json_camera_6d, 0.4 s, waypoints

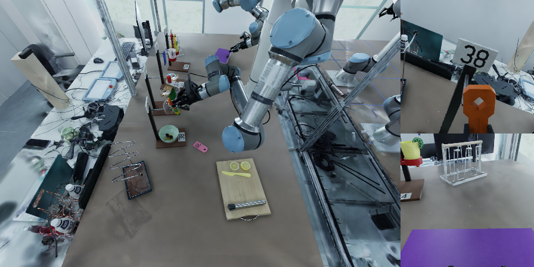R 304 -833 1712, -82 7 57, 33 -76 56, 54. L -148 -167 970, -87 27 41, -15 -94 30, 22. Camera 996, 2 -59 -80
{"right": {"position": [0.304, -0.833, 1.712], "rotation": [-0.469, -0.652, -0.595, 0.334, -0.755, 0.564], "gripper": 0.054}, "left": {"position": [-0.148, -0.167, 0.970], "rotation": [-0.468, -0.197, -0.862, -0.149, -0.943, 0.296], "gripper": 0.022}}

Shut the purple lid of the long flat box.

{"right": {"position": [0.304, -0.833, 1.712], "rotation": [-0.470, -0.652, -0.595, 0.334, -0.755, 0.564], "gripper": 0.054}, "left": {"position": [-0.149, -0.162, 0.963], "rotation": [-0.455, -0.215, -0.864, -0.145, -0.940, 0.310], "gripper": 0.000}}
